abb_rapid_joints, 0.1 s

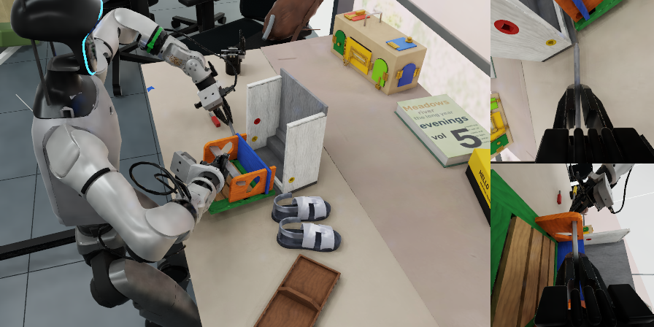R joints -54 -61 84 -18 -16 0 -16, 273 14 83, 44 87 -24, 31 10 94, 6. L joints -77 83 -96 -3 -28 1 -28, 318 195 55, 43 -36 -83, -89 0 -46, 8. Camera 159 -756 767, 16 73 -67, 98 -21 0
T_ROB_R: MoveAbsJ [-54.0,-60.6,83.7,-17.6,-15.8,-0.1,-16.1], vmax, fine, tool0;
T_ROB_R: g_MoveTo 6.1;
T_ROB_L: MoveAbsJ [-76.6,83.1,-96.5,-3.1,-28.3,1.4,-28.2], vmax, fine, tool0;
T_ROB_L: g_MoveTo 7.6;

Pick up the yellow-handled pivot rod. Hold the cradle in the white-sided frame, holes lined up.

T_ROB_R: MoveAbsJ [-54.7,-60.5,82.8,-17.8,-16.1,-0.4,-16.6], vmax, fine, tool0;
T_ROB_R: g_MoveTo 0.0;
T_ROB_L: MoveAbsJ [-75.5,82.5,-95.7,-6.2,-31.3,8.7,-19.1], vmax, fine, tool0;
T_ROB_L: g_MoveTo 0.0;
